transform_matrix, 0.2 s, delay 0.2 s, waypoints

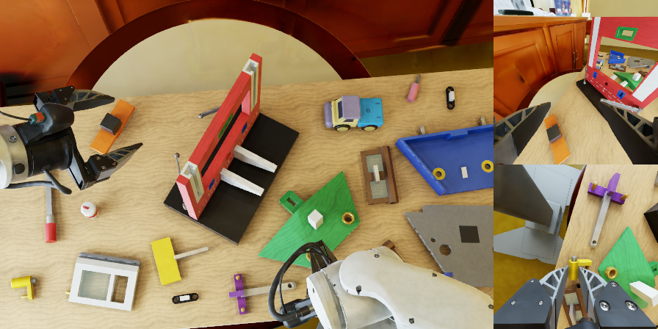R 190 -121 95, 8 1 -100, 96 26 8, 15. L 454 158 190, 33 -78 -53, -92 -40 0, 79. Camera 110 14 1064, 29 -4 -96, -12 -99 0
right matrix: -0.259 0.963 0.076 0.190 0.966 0.260 0.009 -0.121 -0.011 0.076 -0.997 0.095; gripper: 0.015
left matrix: 0.211 -0.918 0.335 0.454 -0.483 -0.396 -0.781 0.158 0.850 0.003 -0.527 0.190; gripper: 0.079

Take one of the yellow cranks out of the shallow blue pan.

right matrix: -0.260 0.962 0.078 0.190 0.966 0.260 0.008 -0.121 -0.012 0.077 -0.997 0.089; gripper: 0.000
left matrix: 0.212 -0.918 0.334 0.454 -0.484 -0.396 -0.781 0.158 0.849 0.004 -0.528 0.190; gripper: 0.080
